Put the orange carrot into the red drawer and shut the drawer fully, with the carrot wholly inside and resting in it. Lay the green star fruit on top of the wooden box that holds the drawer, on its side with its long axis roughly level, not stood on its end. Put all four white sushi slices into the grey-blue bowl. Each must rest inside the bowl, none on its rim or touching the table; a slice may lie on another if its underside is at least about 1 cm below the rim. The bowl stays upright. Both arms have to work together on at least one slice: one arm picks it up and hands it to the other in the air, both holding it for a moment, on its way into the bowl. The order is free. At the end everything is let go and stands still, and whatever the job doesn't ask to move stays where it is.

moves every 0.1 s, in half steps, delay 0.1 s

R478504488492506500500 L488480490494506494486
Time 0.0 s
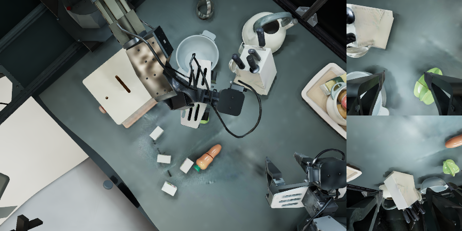C583 R560645246487570570401494488063 L524658284550586511519476595063

R455506476483512502500 L475460482489510491486
R431502469479514504500 L463434469482516487492
R423500466479514507500 L456420462479520484500
R426500466479516507500 L456420462479520481500
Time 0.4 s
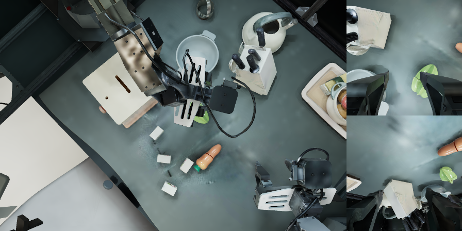C583 R554647242492577563400494496063 L520653282554584504523480595050

R424498464477516508500 L456422462479520481500
R424498464476516507500 L454420461478520483500
R424498464477516505500 L453424462481522483500
R424498464479516507500 L456424465481520483500
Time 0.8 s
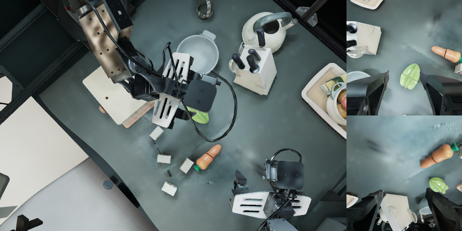C583 R543649236497586552401493507063 L513641276562578489531489594050

R423498463477516508500 L453424465481520483500
R424496464477516508500 L454426466479520484500
R420496463476518507500 L455430468482520484500
R417496460474518508500 L460436469483518485500
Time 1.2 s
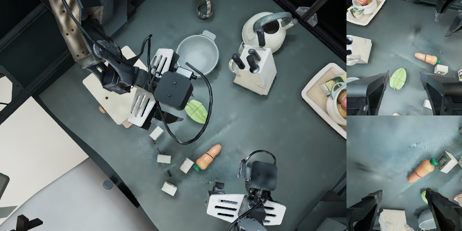C583 R531651230501592539402493519063 L505629271566570474540496591050

R424494462477514508500 L465444472486516488500
R423494463477516508500 L482466476489512491500
R419494461476518509500 L496484476493508493500
R426494463479516509500 L505494479494506494500
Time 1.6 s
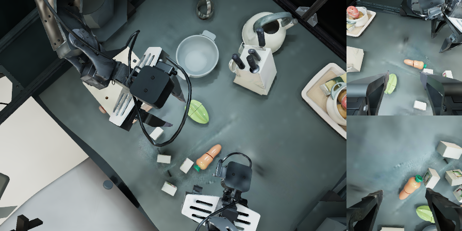C583 R520653223503597524405496530063 L501622267568564464547500588050

R423490460479514509500 L503498486499504496500
R424490462477514508500 L500500492
R430490464480514508500 L500500494
R447486476487510507500 L500500494
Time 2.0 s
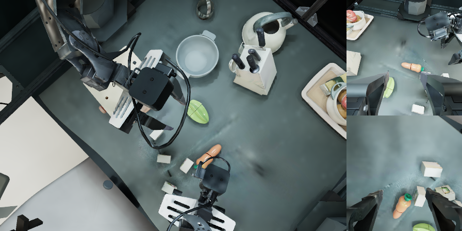C583 R508655217504599510408499540063 L502621266569562462548501588050

R455488482490508507500 L499500496
R458488485490506507500 L499500496
R461488485490506507500 L499500496
R463486488491506508500 L497498494
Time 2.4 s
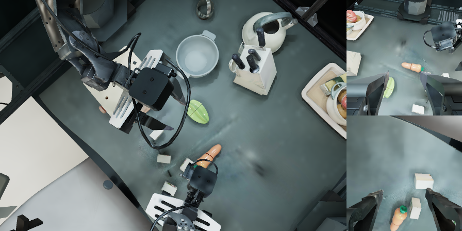C583 R502656214504600503410502544063 L502621266569562462548501588050

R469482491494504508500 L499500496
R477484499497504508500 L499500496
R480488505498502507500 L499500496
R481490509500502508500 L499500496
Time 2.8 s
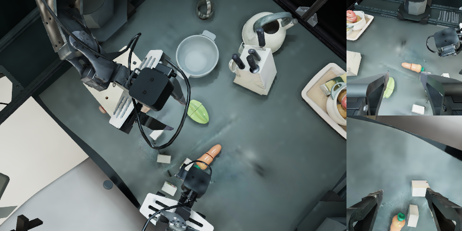C583 R499658213504600499411504546063 L502621266569562462548501588050

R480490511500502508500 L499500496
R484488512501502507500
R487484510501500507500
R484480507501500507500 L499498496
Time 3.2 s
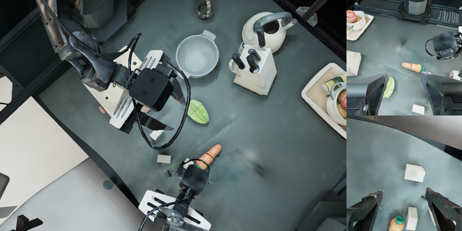C583 R498660214504600498412504547063 L502622266569562462548500588050

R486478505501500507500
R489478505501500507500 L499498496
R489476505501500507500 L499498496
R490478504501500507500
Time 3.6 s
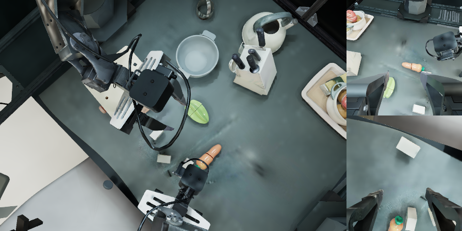C583 R498660214503600498412504547063 L502622266569562462548500588050

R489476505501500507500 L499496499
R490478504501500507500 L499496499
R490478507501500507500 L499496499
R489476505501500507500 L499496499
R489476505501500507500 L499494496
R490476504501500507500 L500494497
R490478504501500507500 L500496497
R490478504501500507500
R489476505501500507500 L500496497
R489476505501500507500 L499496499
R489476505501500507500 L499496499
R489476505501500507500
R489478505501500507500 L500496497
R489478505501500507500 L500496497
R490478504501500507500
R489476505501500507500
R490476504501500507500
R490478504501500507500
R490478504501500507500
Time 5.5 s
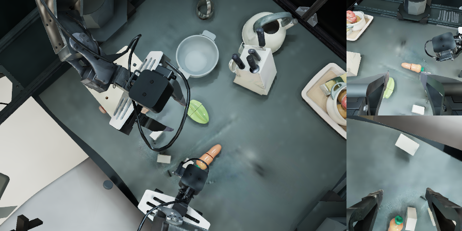C583 R498660214503600498412504547063 L502622265569562462548500587050

R490478504501500507500
R489478503501500507500 L498486516500506500500
R489476505501500507500 L501472530499512501500
R490476524498494507500 L502458554497518500500
R489476541496488507500 L508460575499520501500
R490480545496488507500 L507468571499516501500
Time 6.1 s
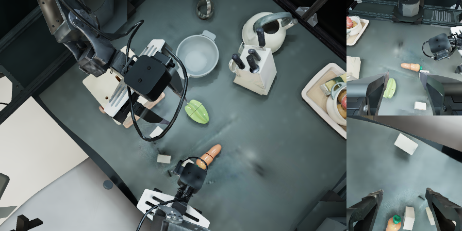C583 R497659215502600498410503544063 L501616269565561455557499582050

R493484562493486507500 L508478570497514503500
R490482573491480508500 L504488568498514504500
R491480580488478508500 L507492571497512503500
R488478586490478510500 L509498555497508503500
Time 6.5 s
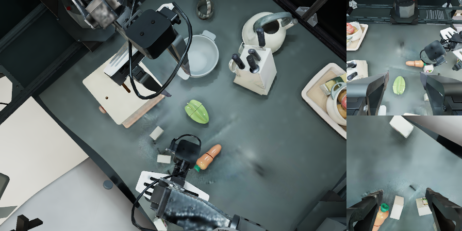C583 R497659226501600492406503533063 L502611281560561448566498575050

R490480579491480508500 L506506538497506503500
R490478570491482508500 L505510526498504504500
R490480551493486507500 L502508520
R489482544496488507500 L505514509
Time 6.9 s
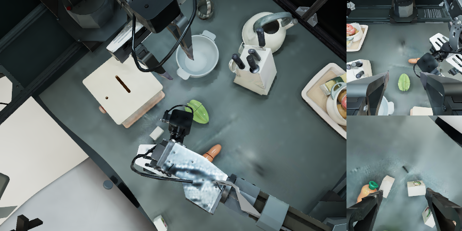C583 R496658239500599486402503521063 L503610287557561445570499572050

R488484537496488507500 L508518503
R489484532497488506500 L511520500
R491482528498492507500 L510520499
R491482525498494507500 L508520500
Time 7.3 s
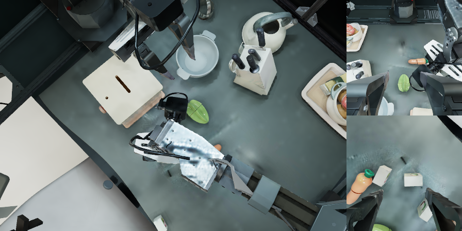C583 R496659244500598482401503514063 L504610287557560444570500572050

R488486514500496506500 L507518502
R487490507500498506500 L507516504
R486492503503496506500 L506516506
R487494501503496506500 L506514506
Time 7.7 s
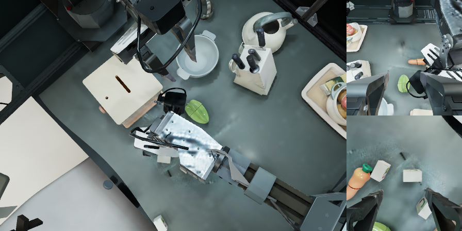C583 R495660247500598481401503513063 L504611286557560444570500571050

R487490501503498506500 L503516506
R487486498503498506500 L503514506
R487484498503498506500 L503514506
R489482500503498506500 L503514506
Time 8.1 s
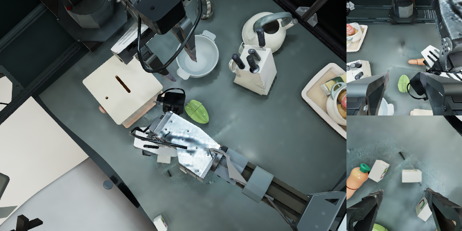C583 R495662247500598481401503512063 L504611286557560444570500571050

R489482500503498506500 L503514506
R489480500503498506500 L503514506
R489480500503498506500 L503514506
R489480500503498506500 L503514506
R489480497503498506500 L503514506
R489480497503498506500 L504510504
R490480498503498506500 L503508503
R490480498503498506500 L501504501
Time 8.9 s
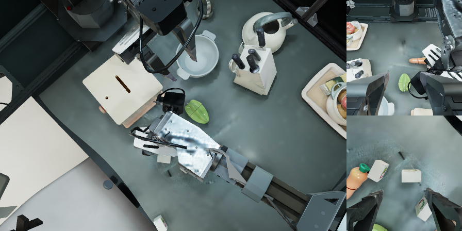C583 R495662247500598481401503512063 L505612287557561445569500572050

R489480497503498506500
R492480500
R490480498
R490480496503498506500
R489478497503498506500
R492480497
R492480497
R492480497
R492480497
R492480497
R492480497
R492478500
R492480497
R492480497
R482494484
R474506473501496504500
R474508470500496503500
R479510473
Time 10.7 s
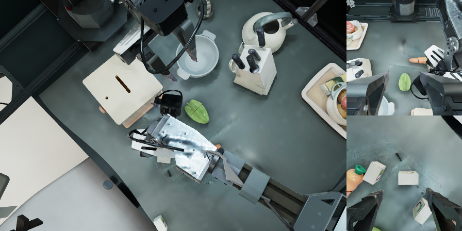C583 R493664245500598481401502511063 L505613287557561445569500572050

R486512483
R489510491
R492510488
R492504491
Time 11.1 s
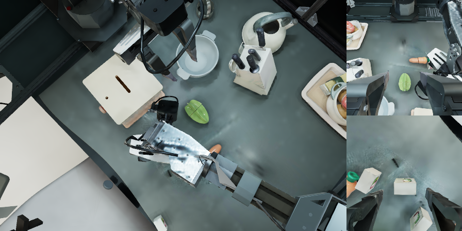C583 R492668243500598481401502511063 L505613287557561445569500572050

R492502488
R493500490
R493502490
R493502490
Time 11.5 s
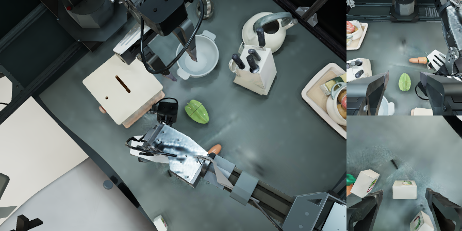C583 R491671243500598481401502511063 L505613287557561445569500572050

R493496490
R493492490
R492490491
R493486493
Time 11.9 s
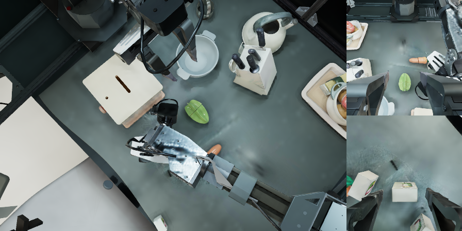C583 R492672242500598481401502511063 L505613287557561445569500572050

R493488493
R493486493
R493486493
R493486493
R493486493
R493486493
R493484493
R493484493
R492484494
R493486493
R492484494
R493486493
R493486493
R492484494
R492484494
R492484494
R492484494
R492484494
R492484494
R492486494
R492484494
R493486496
R493484498
R496488498
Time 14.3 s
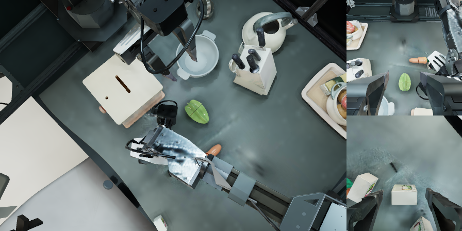C583 R491673242500598481401502511063 L505613287557561445569500572050

R496486498
R494484500503498503460
R496486498503498503460
R496486498503500503460
R494486500503500503464
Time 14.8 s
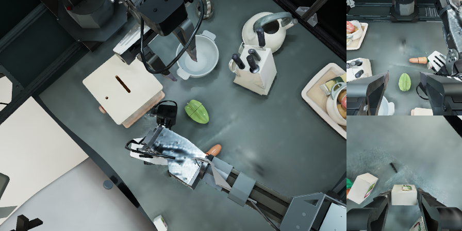C583 R491673241500598481401502511036 L505613287557561445569500572050

R497486500501500504464
R497486500501498504464
R496460501
R496434504501500504490
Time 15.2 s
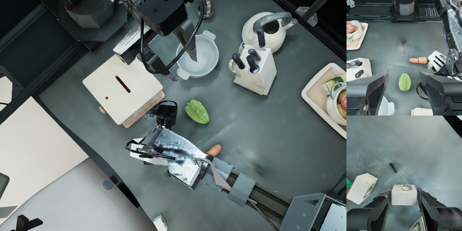C583 R491673241500598481401502511036 L505613287557561445569500572050

R495416515508510517490
R495404527513518529490
R502416534518526536490
R510428540518528536490
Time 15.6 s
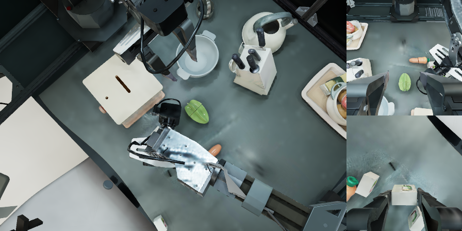C583 R491663242491598484401493516036 L505613287557561445569500572050

R515432544518530536490
R517430547518530536490
R530420554518528536490
R538408563519528537490
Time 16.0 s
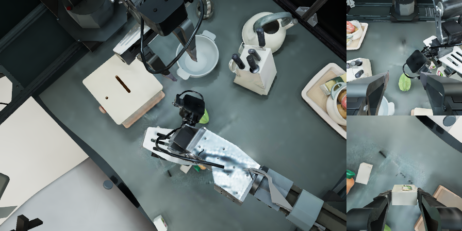C583 R493653249470595497409473530036 L505613287557561445569500572050

R546400572518528536490
R549396575518528536490
R551400573518528536490
R549400572519528534490
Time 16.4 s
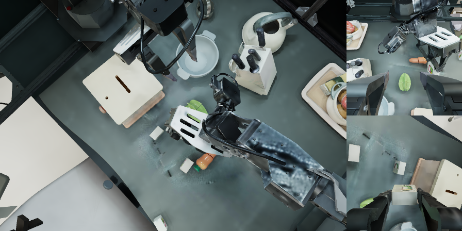C583 R501638260452587512423452542036 L505613287557561445569500572050

R542408565519528534490
R540418559519526534490
R534428550518522530490
R531434547516520526490
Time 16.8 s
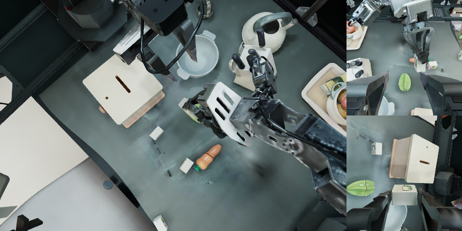C583 R507624271440574529442434548036 L505613287557561445569500572050

R525448537511514517490
R521454530507508510490
R515472519504504504490
R508474514506502503490
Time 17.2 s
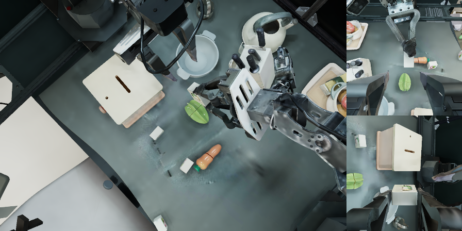C583 R511617276436568536452428550036 L505613287557561445569500572050

R503478509506500503490
R503480509
R501480507
R503480509507500502490
R503480509506500503490
R501484507
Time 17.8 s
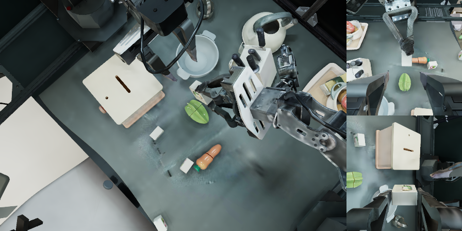C583 R512616276436567537452428550036 L505613287557561445569500572050

R501486507
R501486510
R501486507
R501486507
R501488507
R500488508
R501486507
R501488507
R501488507
R503490509
R501488507
R503486509
R503488509
R501486507
R501488507
R503490509
R501488507
R501488507 L512510486
R503488509 L519520474497502500500
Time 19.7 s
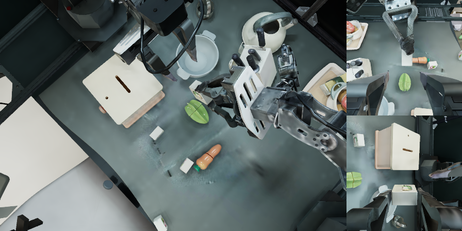C583 R512616276435567537453427550036 L505613287557561445569500572050

R501488507 L518518475
R501488507 L517516478
R501486507 L517516478
R501488507 L517514478
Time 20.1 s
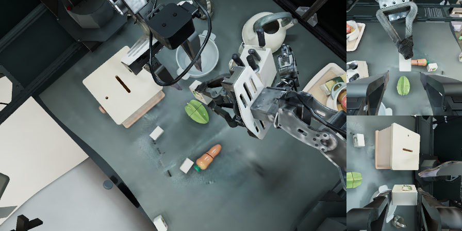C583 R512616276435567537453427550036 L508616283556561444570501571050

R501490507 L515508481
R501488507 L512500483
R501488507 L510500485
R501488507 L512502486
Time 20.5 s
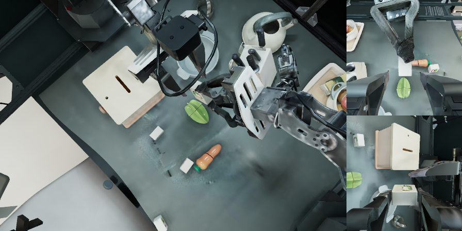C583 R512616276435567537453427549036 L510619280556562445570500571050

R501488507 L512502483
R501492504 L512500483
R500496503 L507498487496500498460
L504496493496500498460
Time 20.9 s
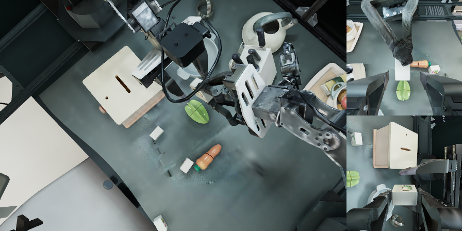C583 R512615277435566538453426549036 L511621279556562445570500571043

L503492494496500498463
R503500503 L500494494497500500480
R501498504 L500496494497500500481
R501498504 L500496494497500500481
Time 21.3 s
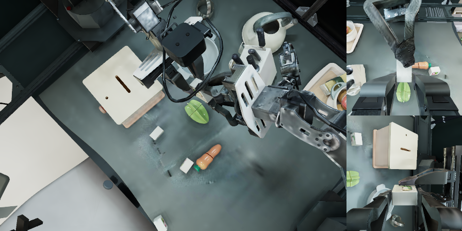C583 R512615277435566538453426548036 L512620279556561444570501572020

R503498503 L500496494
R501498504 L500494494
L500494494
R503500503 L500494494
R503500503 L500496494
L502496496
R501500504 L502494496
R501500504 L500494494
L500496494
L500496494
L500496494
L502496496
L502494496
L500498494
L500494494
L500496494
L500496497
L502496496
L502496496
L500496494
L500498494
L500494494
L500494494
L502496496
L502494496
R501498501501500499520 L502496496
R501500501501500499520 L500496494
R501502501500500500518 L499496496
R499508493 L499496496
R493510487 L500496497
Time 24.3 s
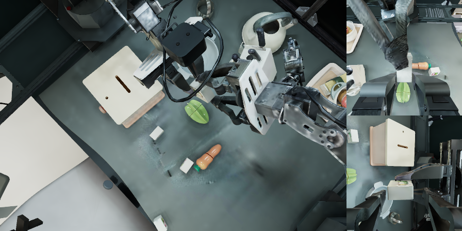C583 R513613279435565540455425548054 L512620278557561444570501572020

R495510486499496496500 L500496497
R495512486499496496500 L500496497
R512492475499494496500 L499496496
R529472461497494497500 L499496496
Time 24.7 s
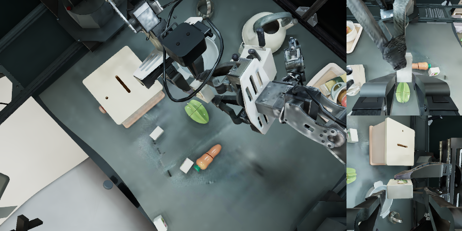C583 R513613279435565540455425549055 L512620278557561444570501572020

R555474456 L500496497
R570488455 L500496497
R577502456499496496500
R550512466496496496500 L500496497
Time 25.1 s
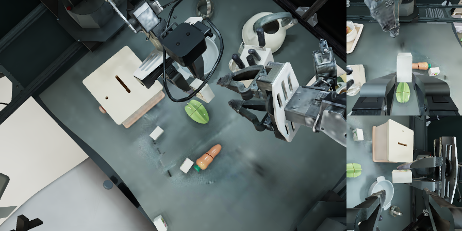C583 R523606275435564540455424548055 L512620278557561444570501572020

R549524467496496496500 L501506507506504503490
R557540467494494494500 L502518520511508506490
R573542466496494496500 L505524531514510509490
R553536471494496497500 L505518523510506507490
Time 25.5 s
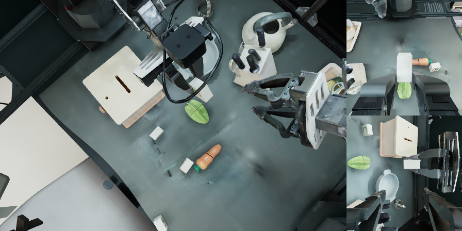C583 R533607272435564541455424547055 L512622280553564445573499569020

R552538470493496498500 L505522526510506510490
R556542466493494498500 L505528531514512512490
R571546468494496497500 L506532541518512513490
R550538474493496498500 L505520528511508509490
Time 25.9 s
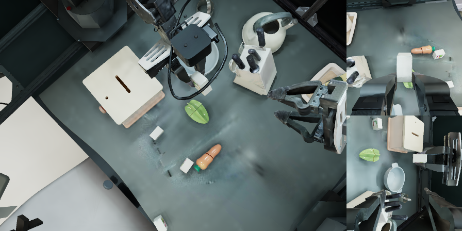C583 R545610270435564541455424546055 L512628286546572448577496563020

R542536471492496497500 L502530534515512513490
R545538468492494497500 L505540545522518515490
R535534472493494498500 L508532540518512513490
R529530475492496500500 L506534541518512513490
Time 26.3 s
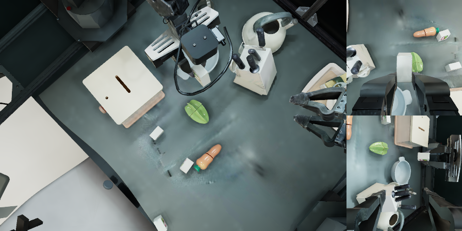C583 R555612269436564542454424546055 L513634293537580453582495556020

R520528472492494500500 L503542547522518515490
R513526473493492498500 L503532538518514513490
R503524477493494498500 L505534543519512515490
R493524481493494498500 L505540548522518515490
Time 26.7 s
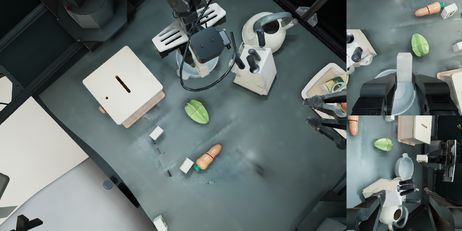C583 R560613268436564542455424547055 L514641300526588461588495548020

R489524480493492498500 L505532540518514510490
R491524481492494500500 L506532544520514512490
R489524483492494500500 L503534541521516513490
R489524483493494498500 L503532541520514512490
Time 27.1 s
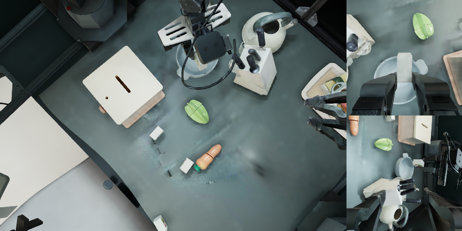C583 R560613268436564542455424547055 L514647308516594471592496538020

R489524483493494498500 L503528535515512510490
R491524481493494498500 L502526528513510507490
R491524481492494500500 L502522523510510507490
R489522483493494498500 L502518520508508506490
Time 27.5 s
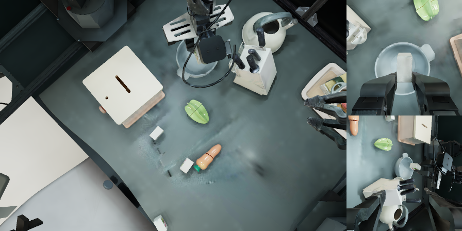C583 R560613268436564542455424547055 L515653314509598480595498531020

R489522483493494498500 L503512514507506504490
R491524481492494500500 L503510509
R489522483492494500500 L500510506
R489524483493494498500 L500512506
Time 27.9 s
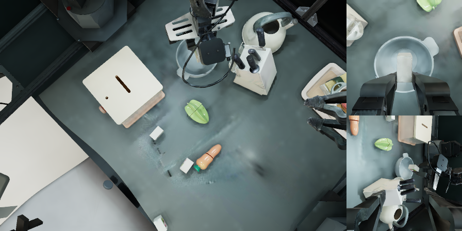C583 R561613268436564542455424547055 L515656316506598483596499528020

R489524483493494498500 L498516504
R491524481493494498500 L494518506501500504490
R489522483492494500500 L491514505
R489522483493494498500 L493506504
